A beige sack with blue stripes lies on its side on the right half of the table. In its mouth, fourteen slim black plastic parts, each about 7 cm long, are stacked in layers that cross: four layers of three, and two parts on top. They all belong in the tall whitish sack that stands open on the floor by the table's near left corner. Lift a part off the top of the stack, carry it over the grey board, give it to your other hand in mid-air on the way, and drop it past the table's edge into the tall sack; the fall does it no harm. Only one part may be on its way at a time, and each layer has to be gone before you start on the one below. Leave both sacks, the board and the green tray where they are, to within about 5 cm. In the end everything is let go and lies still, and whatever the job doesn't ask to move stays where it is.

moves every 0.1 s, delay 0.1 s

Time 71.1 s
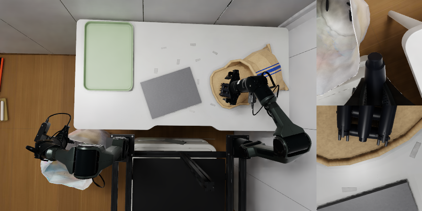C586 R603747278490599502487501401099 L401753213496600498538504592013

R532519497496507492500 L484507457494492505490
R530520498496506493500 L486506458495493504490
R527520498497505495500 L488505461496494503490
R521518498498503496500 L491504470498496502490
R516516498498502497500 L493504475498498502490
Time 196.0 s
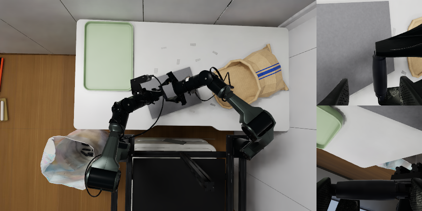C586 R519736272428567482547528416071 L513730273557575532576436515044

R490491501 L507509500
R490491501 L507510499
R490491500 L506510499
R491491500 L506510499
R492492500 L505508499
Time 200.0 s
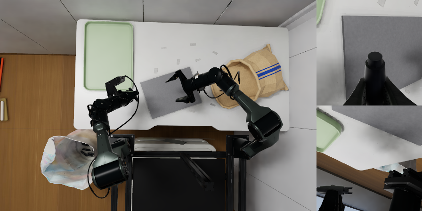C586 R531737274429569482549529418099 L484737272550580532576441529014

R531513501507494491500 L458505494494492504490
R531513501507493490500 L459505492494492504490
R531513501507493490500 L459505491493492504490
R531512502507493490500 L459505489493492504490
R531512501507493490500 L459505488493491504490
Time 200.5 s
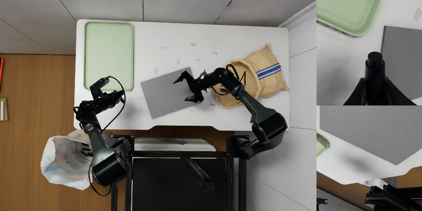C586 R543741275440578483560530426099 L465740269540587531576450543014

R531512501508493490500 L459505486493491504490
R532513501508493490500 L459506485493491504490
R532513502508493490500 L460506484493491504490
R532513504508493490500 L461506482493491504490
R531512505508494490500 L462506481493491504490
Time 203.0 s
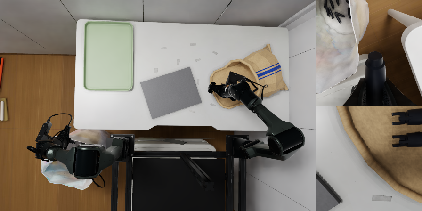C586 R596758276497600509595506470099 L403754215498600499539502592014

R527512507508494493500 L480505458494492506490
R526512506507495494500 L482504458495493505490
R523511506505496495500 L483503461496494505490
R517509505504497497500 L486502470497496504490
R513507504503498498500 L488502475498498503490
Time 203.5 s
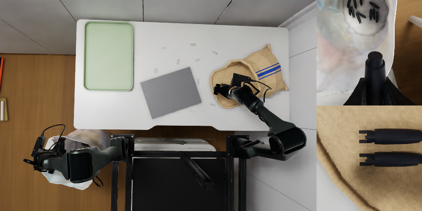C586 R606762277504599516597500476099 L396756199493599491529510595014

R511507503502498499500 L490502478
R509507503 L491501480
R508507502 L492500483499499502490
R507506501 L492500485
R506506501501498498500 L493500489
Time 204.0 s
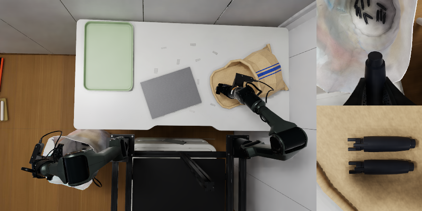C586 R609764278504598518597500475099 L394757192492599490527512595014

R506506501501498498500 L494500490
R506506501 L494500490
R506507500 L493500488
R506507500 L493500488
R505507500 L494499491
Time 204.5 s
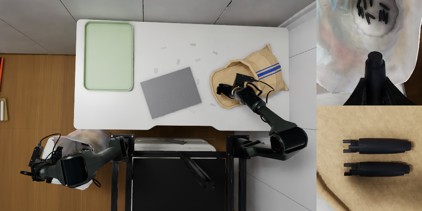C586 R610764278505598518597499476099 L393758189492599490527512596014

R503506501 L495499494
R503506500 L496499496
R503506500 L496499497
R503505500 L496499497
R502504500 L496499497
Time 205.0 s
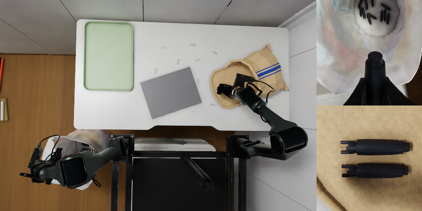C586 R611765278505598519597499476099 L392758187491599490527512595014

R501503500 L498500498
hold
hold
hold
hold
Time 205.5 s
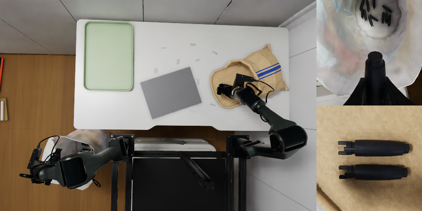C586 R611766278506598519597499478099 L391757187490599489527513596014

R500503501 L500500501500500500532
R501507501 L500500500500500500532
R501511502 L500500500500500500523
R501512503 L500500501500500500505
R500511503
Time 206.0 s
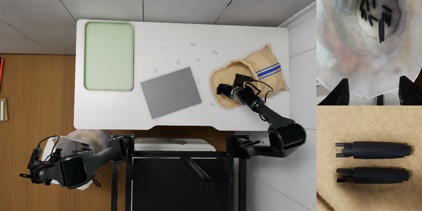C586 R611768278506598518597498478099 L391757187490599489527513596044

R500509503
R500508502
R500508502
R500508502
R500507501
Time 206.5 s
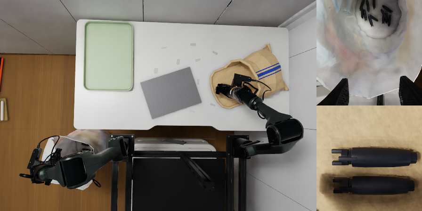C586 R611772279506598518597498478099 L391757187490599489527513596044

R500504501
hold
hold
hold
hold
R500499500500500500460 L502499507
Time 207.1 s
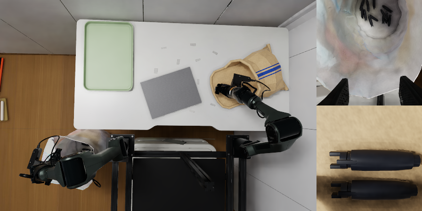C586 R611774279506598518597498478099 L391757187490599489527513596044

R500499500500500500460 L504498514
R500500500500500500460 L508495526501501499500
R500500500500500500460 L511493535501502499500
R500499500500500500460 L514492540502503498500
R500500500500500500460 L517492541503503496500
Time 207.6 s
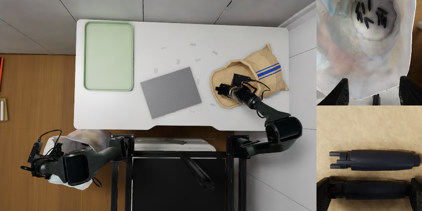C586 R611774279506598518597498478071 L392756195489599490529513595044

R500495500 L519492541505505495500
R500491500 L520492541506506494500
R500482500 L521492541506507494500
R499473501 L522491541506508493500
R495467502500501501490 L524491540506508493500
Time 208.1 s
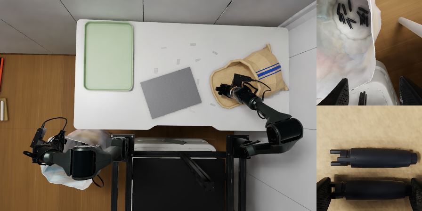C586 R612771279506598518598498478071 L398753212493600497538505593044

R491465502499501502490 L525491540507508493500
R485467501498502504490 L526491539507509493500
R479469500497502506490 L527491538507509493500
R473474499496504507490 L529491537506509493500
R469477498495505509490 L530491537506509493500
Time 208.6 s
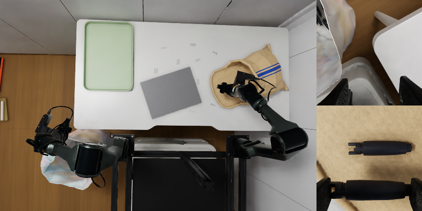C586 R608760279503599515597501474071 L406749228501600507549494587044

R467481497494506510490 L532491536506509493500
R465483497493506510490 L533490534507509493500
R464485497493506510490 L534490533507509493500
R464488496492506511490 L535490532507509493500
R464490495492507511490 L536490530506510493500
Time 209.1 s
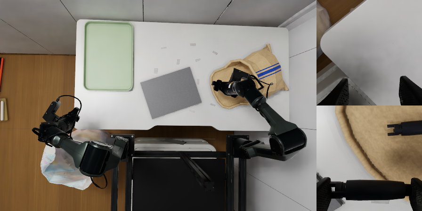C586 R595754279491599507593511466071 L417745244510598516559481578044

R464490494491507511490 L538490529506510493500
R463489495491507510490 L539490527506510493500
R463489495491507510490 L540490526506509493500
R463489495492507511490 L541490524506509493500
R463489495492507511490 L542489523506509493500
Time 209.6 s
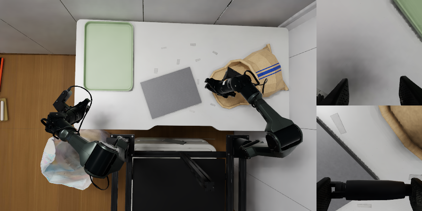C586 R582751278478598498587519455071 L431742256519596522567471568044

R463489495492507511490 L543489521506509493500
R463488495491507511490 L544489519506509493500
R463488495491507511490 L545490517506509492500
R463488495491507511490 L546490515506510492500
R462488494492507511490 L547490514506510493500
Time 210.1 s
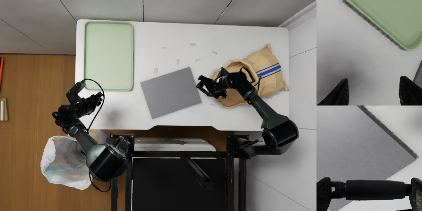C586 R570748277466594492580524445071 L445738264528592527572461557044

R462487494492506511490 L547489512506510493500
R462487494491506511490 L547490510506510493500
R462487495491506511490 L547490509506509493500
R462487494491506511490 L547490507506510493500
R462486494492506511490 L547490506507509493500
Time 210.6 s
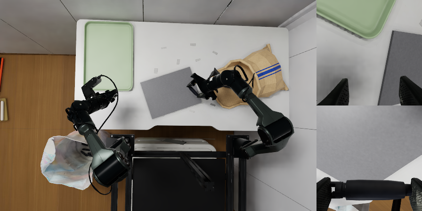C586 R555745276452587487569528434071 L465734269540586530576450542044

R463486494491507511490 L546490505507509494500
R463485495491507512490 L545490505507509494500
R462485495492507512490 L545490504507509494500
R462485495492506512490 L545491503506508494500
R462485497493506511490 L545491501506508495500
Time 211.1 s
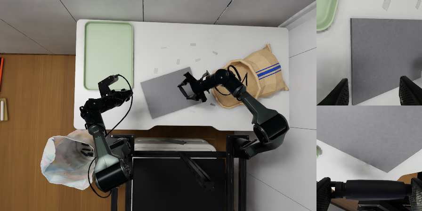C586 R544742274441579483560529425071 L481731271550581531576442528044

R462485498493507511490 L544491500505506496500
R462485498494507510490 L544491499504504496500
R462485498494506509490 L544492498503503496500
R462485499496504508490 L543495499502501497500
R464485499497503506490 L540498500
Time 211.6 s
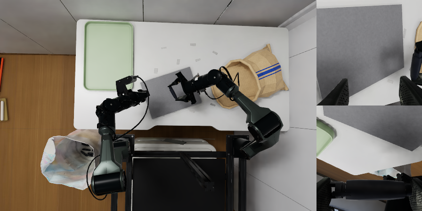C586 R530739273431570482550528418071 L500728271557576531576437516044

R473488499498502505490 L528499500
R477489499499502503490 L521504502
R480490498 L518508503
R481489499 L517511503
R483490499 L514511502
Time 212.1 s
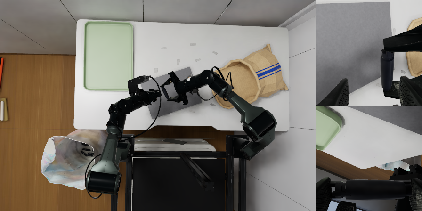C586 R521736272428567482547528416071 L512729272557575533575436516044

R486492499 L511509501
R489494500 L508508501
R491495500 L507509501
R491494500 L506509501
R491493500 L506509501
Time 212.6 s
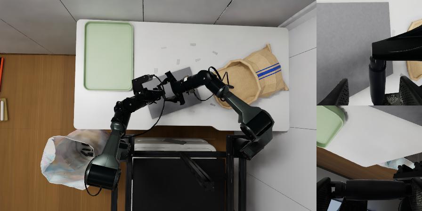C586 R518736272428567482546527416071 L515732274557575533575436517044

R490493499 L506509500
R492494499 L504507499
R494495499 L503505498
R495495500 L502504498
R495495500 L501503497
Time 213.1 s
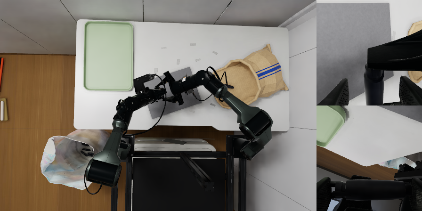C586 R516735272428567482546527416071 L516733275557575533574435517044

R496495500 L501503497
R496495500 L501503497
R496496500 L501502497
R497497500 L501501498
R499498500
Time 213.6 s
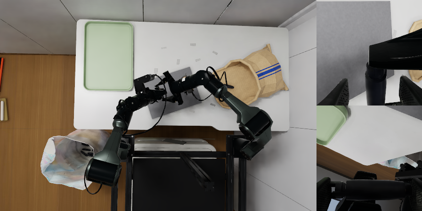C586 R515734272428567483547528416071 L516734274557575532575436517044

hold
hold
L500501500500501500460
L500500500500501500460
L500500500500501500472
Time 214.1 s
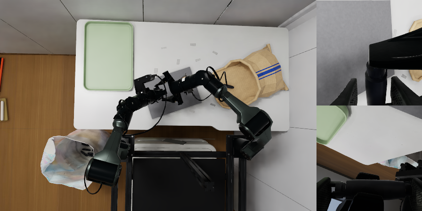C586 R515734272428567483547529416071 L517734274558575532575436517022

L499500500500500500488
L499500501500500500488
L499500501500500500488
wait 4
R502500500500499501530 L494499498
R504500500500499500530 L489499496
R510501502500499500524 L477500494
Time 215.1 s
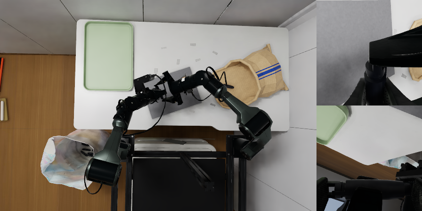C586 R515734272428567483546529416095 L515735274557575532575436517014

R515501504499500500505 L470499491
R521503505 L464500492
R524503504 L462501493500501501490
R526503503 L462502494499499502490
R527504503501498500500 L462503494498498502490
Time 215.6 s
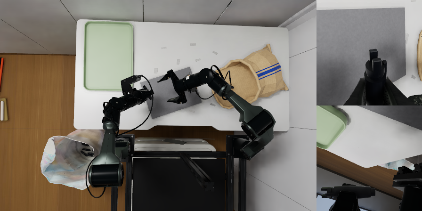C586 R521736274428567483546528416099 L501735274556576533575436519014

R528505502502498498500 L461504494496497502490
R528505501503497497500 L461504493495496503490
R529506500505496495500 L461504494494495504490
R530508500506494493500 L460503495494493504490
R530509501507494492500 L460504494494492504490
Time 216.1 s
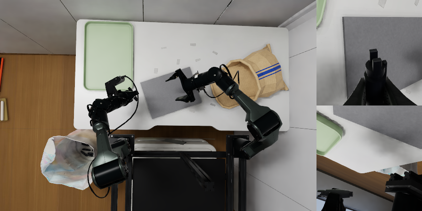C586 R531738276430570484549529418099 L484738272550580533576441528014

R531509501508493491500 L460504493493492504490
R531509501508493490500 L460504492493492505490
R531510500508493490500 L460504491493491505490
R532510500508493490500 L460504489493491504490
R532510500508493489500 L460504488492491504490
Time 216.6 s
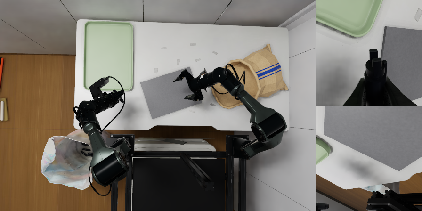C586 R543741277441580486560531426099 L464740269540586531575450543014

R532510502509493489500 L460505487492491504490
R531510502509494490500 L460505485493491505490
R531510503509494490500 L461505484493491505490
R531510504509494490500 L462505483493491505490
R531509505510494490500 L462504481493490504490
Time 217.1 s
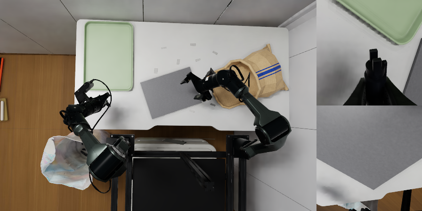C586 R554745276454588489570529435099 L448743263530592527573460556014

R531509506510494490500 L463504480493490504490
R531509506510494490500 L463505478493490505490
R531509506510494490500 L464505477493491505490
R532509505510494490500 L464505475493490505490
R532509505510494490500 L464505475493490506490
